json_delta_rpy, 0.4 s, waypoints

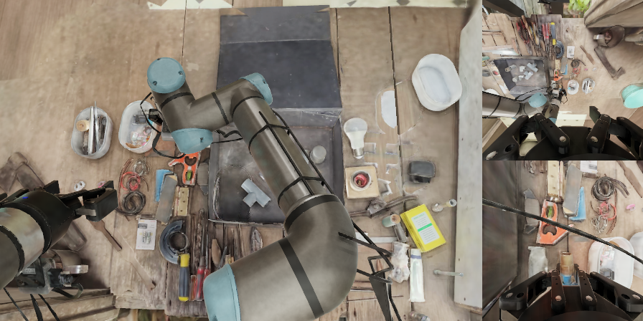R 624 271 36, -1 17 -99, 2 99 17, 32. L 380 307 438, 50 1 -86, -1 100 0, 87. Camera 276 -3 1029, 24 9 -97, 3 -100 -9

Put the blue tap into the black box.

{"right": {"position": {"x": 1.0, "y": 0.1, "z": 35.6}, "rotation": {"roll": 0.2, "pitch": -0.2, "yaw": 0.0}, "grip": 0.18}}
